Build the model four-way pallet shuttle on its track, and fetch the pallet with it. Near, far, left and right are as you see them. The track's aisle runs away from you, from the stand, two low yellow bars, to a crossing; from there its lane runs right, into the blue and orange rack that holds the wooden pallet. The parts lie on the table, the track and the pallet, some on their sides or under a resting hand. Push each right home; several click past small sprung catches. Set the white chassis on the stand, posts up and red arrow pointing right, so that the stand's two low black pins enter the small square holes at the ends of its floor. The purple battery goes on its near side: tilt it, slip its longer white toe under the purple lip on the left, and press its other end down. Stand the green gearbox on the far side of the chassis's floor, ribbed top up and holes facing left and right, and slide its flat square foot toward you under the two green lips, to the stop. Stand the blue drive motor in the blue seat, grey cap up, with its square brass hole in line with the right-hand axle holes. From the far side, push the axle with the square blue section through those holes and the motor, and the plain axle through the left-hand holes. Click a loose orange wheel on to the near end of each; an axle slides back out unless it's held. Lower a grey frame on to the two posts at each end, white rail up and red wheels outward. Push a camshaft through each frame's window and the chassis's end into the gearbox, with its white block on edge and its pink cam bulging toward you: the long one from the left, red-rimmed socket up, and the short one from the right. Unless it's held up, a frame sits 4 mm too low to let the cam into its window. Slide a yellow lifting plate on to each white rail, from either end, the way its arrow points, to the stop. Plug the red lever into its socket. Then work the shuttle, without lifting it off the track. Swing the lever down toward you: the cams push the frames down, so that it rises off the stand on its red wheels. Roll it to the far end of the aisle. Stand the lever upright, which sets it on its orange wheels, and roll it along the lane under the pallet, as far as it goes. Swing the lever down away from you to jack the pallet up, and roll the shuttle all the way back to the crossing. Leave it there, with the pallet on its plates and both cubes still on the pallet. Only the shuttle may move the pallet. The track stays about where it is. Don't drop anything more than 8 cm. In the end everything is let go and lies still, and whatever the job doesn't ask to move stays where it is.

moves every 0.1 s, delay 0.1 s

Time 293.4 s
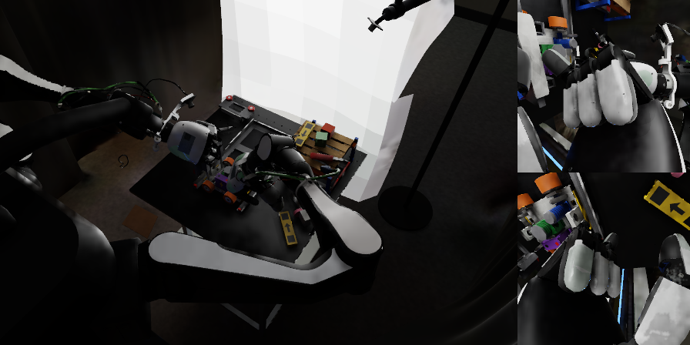C550 R505710398523589460573457447060 L466699435514597521584500445013

L500495512503497499491
L499496511502497499491
L500496512503498499491
L499497511503497500491
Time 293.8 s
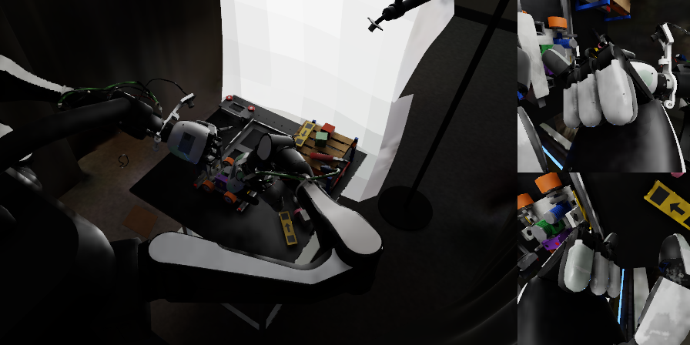C550 R505710398523589460573457447060 L466699435515597521583499445013

L499497511503497500491
L500496511503498499491
L500496512503498499491
L500496512503497499491
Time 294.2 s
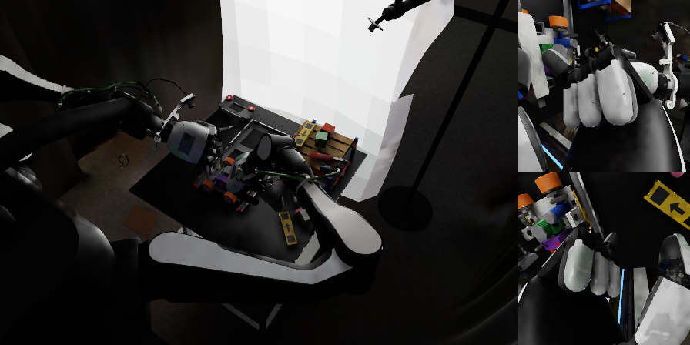C550 R505710398523589460573457447060 L466699435514597521583500445013

L500496512503497499491
L500496512503497499491
L500496511503497499491
L499496511503497499491
